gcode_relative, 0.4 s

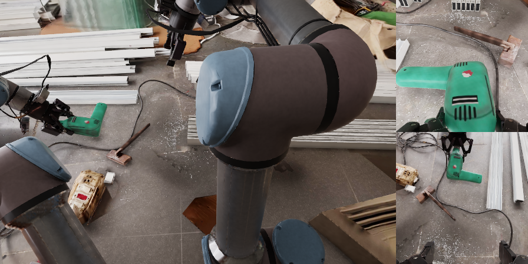R 645 -304 307, 16 37 -91, 91 -40 0, 88. L 770 64 64, -32 -53 -79, -86 51 0, 63. Camera 5 0 819, 51 -33 -79, -55 -84 0

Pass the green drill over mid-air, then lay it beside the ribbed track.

T1 G91 G1 X0.0 Y0.0 Z0.0 A0.0 B0.0 C0.0 S87.4
T2 G91 G1 X0.6 Y-0.2 Z-20.2 A0.0 B0.0 C0.0 S22.9
